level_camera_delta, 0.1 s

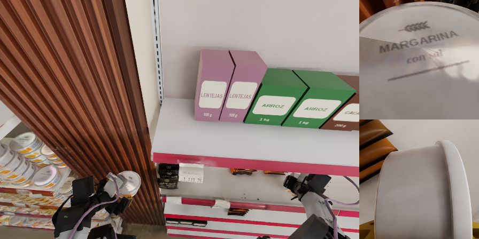R 597 742 296, 44 75 48, 80 -8 -60, 48. L -238 696 243, 36 73 58, 82 5 -56, 93. Camera 852, 2 71 71, 100 -3 0

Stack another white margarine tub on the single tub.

R500500500500500500457 L490487495505496487489
